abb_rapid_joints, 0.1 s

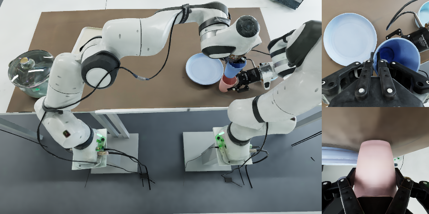R joints -17 -4 -20 -158 44 99 20, 264 -372 56, -7 90 -43, -100 -8 0, 73. L joints -51 37 -39 -70 43 114 -67, 292 -333 214, 33 -20 -92, -40 -91 5, 8. Camera -251 -1 930, 40 0 -92, -2 -100 0
T_ROB_R: MoveAbsJ [-16.6,-4.1,-19.7,-158.1,44.4,99.1,20.4], vmax, fine, tool0;
T_ROB_R: g_MoveTo 73.3;
T_ROB_L: MoveAbsJ [-51.1,37.1,-39.1,-70.1,42.6,113.6,-67.2], vmax, fine, tool0;
T_ROB_L: g_MoveTo 7.7;

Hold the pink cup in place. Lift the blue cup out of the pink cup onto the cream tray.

T_ROB_R: g_MoveTo 33.3;
T_ROB_L: MoveAbsJ [-51.2,38.4,-40.2,-67.1,40.5,111.0,-63.7], vmax, fine, tool0;
T_ROB_L: g_MoveTo 0.0;
